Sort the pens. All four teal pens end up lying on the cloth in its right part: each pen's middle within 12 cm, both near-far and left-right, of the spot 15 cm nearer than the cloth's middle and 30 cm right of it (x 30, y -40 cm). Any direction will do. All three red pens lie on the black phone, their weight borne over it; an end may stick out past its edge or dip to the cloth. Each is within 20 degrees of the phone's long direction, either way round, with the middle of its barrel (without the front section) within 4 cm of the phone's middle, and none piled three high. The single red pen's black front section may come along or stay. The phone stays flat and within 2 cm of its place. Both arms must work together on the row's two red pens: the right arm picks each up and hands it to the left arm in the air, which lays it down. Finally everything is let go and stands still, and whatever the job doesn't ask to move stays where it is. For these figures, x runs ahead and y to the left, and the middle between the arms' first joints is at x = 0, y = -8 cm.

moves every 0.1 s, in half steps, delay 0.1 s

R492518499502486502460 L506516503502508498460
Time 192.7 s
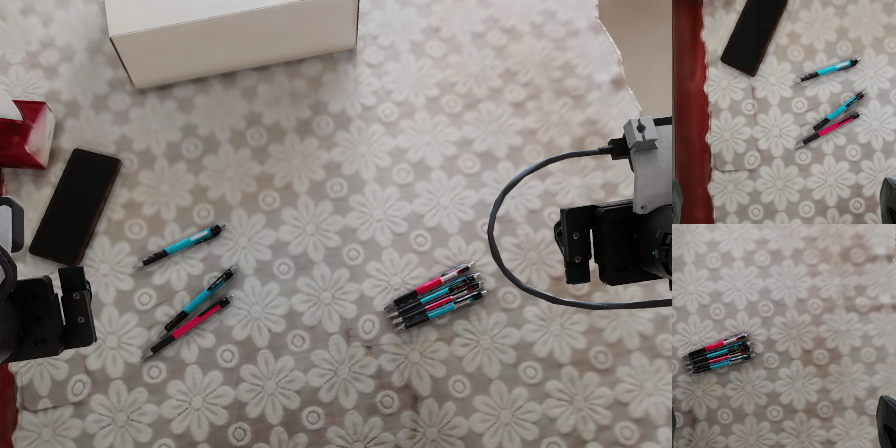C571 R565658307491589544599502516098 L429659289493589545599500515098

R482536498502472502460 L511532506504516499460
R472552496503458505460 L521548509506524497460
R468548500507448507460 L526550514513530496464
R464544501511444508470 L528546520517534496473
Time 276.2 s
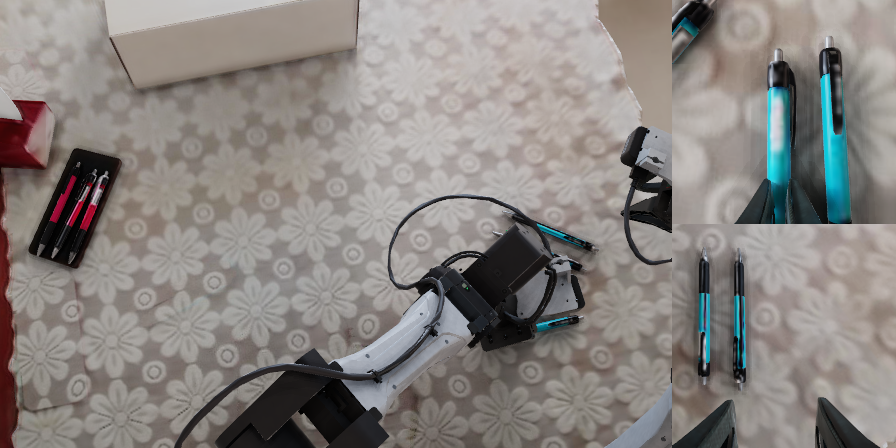C571 R592707332455587519540501592040 L562733301554583511522499402009

L509496509
L505496507
L503496505
L502496502
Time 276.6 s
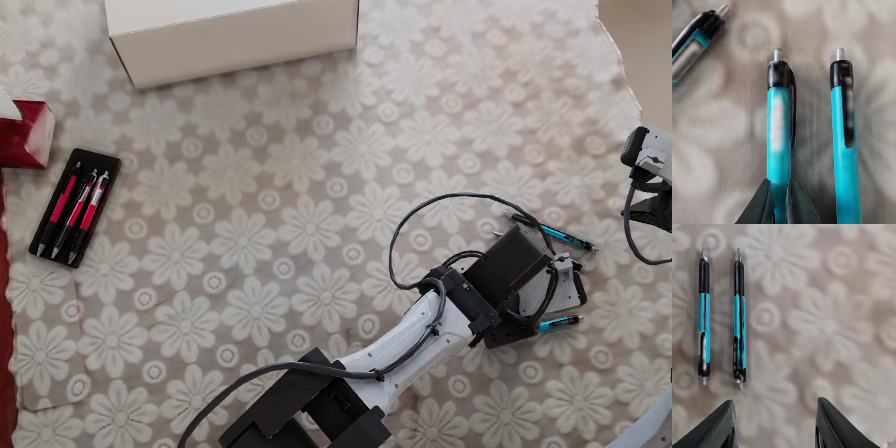C571 R592707332455587519540501592040 L563733302555582513523500403009

hold
hold
hold
L500498500500500500530
L500498500500500500530
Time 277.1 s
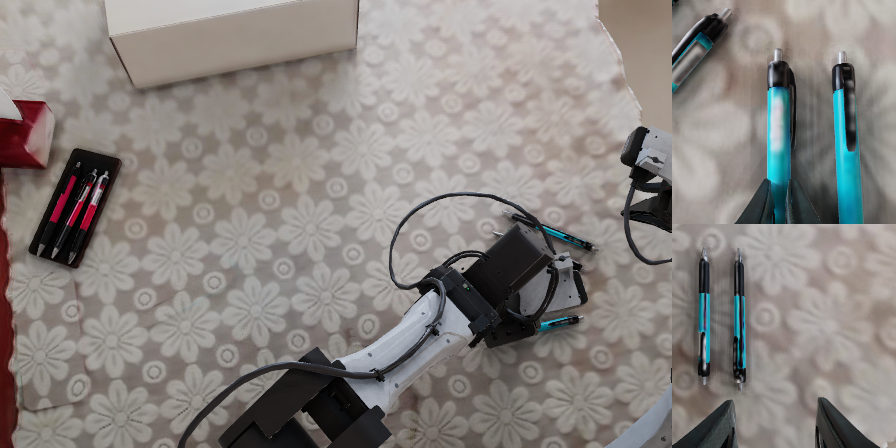C571 R592707332455587519540501592040 L563733303555582513523500403012

L500498500500500500523
hold
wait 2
L500470500
L500440500
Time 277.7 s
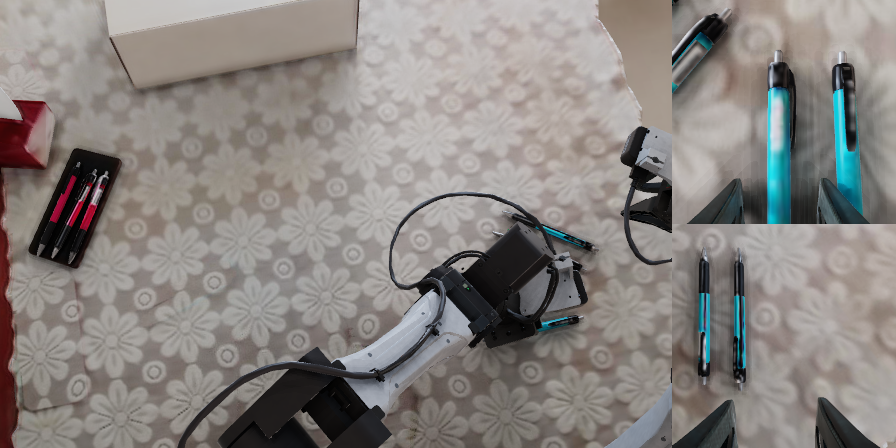C571 R592707332455587519540501592040 L564733303555582513523500403038

L490424497
L481414493
L461408489
L451404487
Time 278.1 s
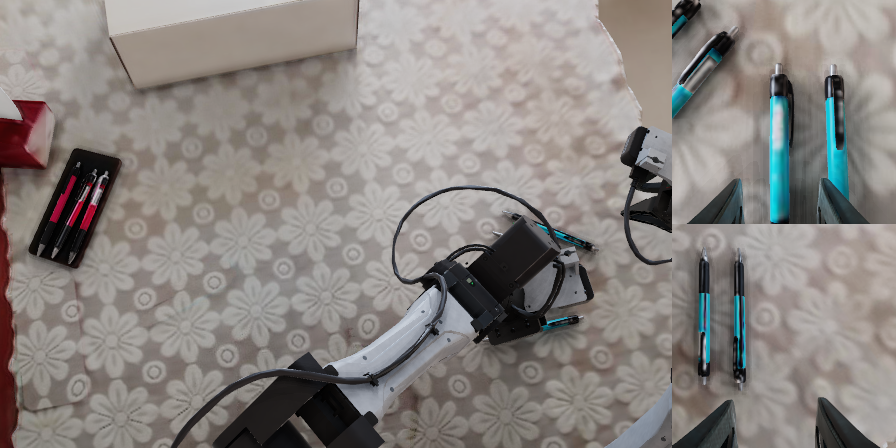C571 R592707332455587519540501592040 L563726302555583513523499403038

L444416484
L436436483
L450464485
L466484483495504503500
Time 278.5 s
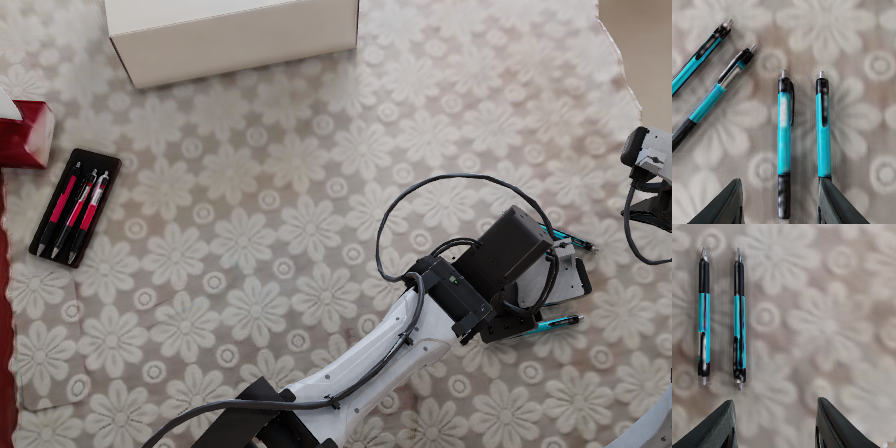C571 R592707332455587519540501592040 L558714302556581515525501403038

L478492483495504503500
L482494483496504501500
L484492486
L484490488
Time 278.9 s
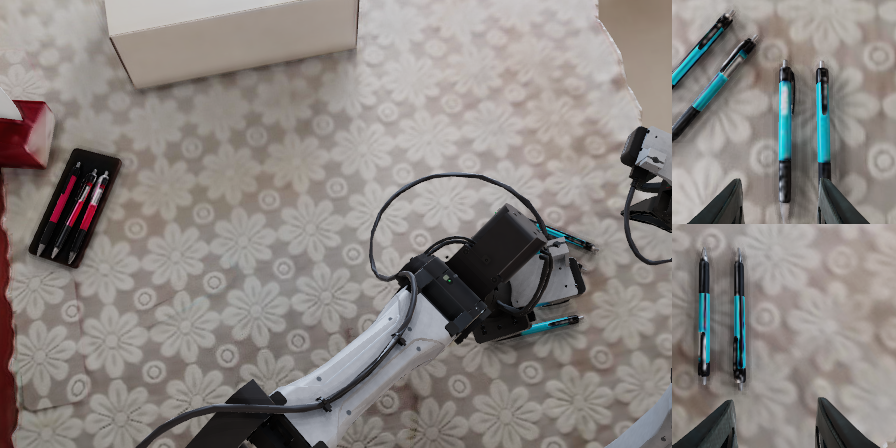C571 R592707332455587519540501592040 L556714301555582514524501403038

L487486490
L492484497
L496488499
hold
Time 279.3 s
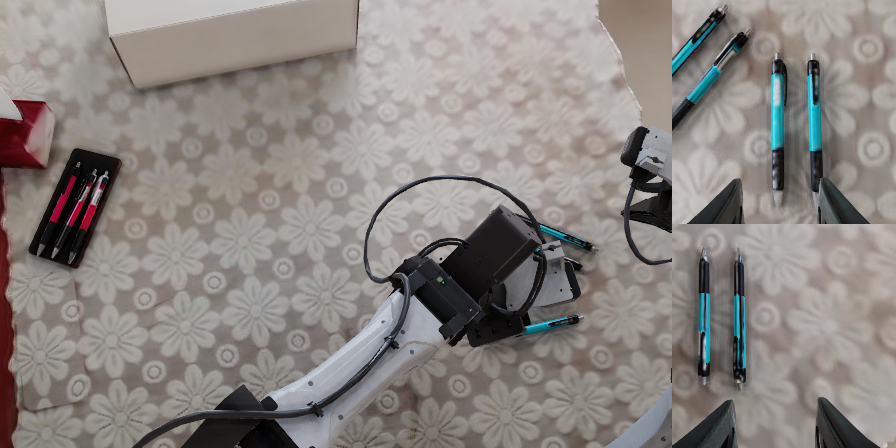C571 R592707332455587519540501592040 L555712300556582513523500403038

L498506500
L498508500
L500504502
L500504502
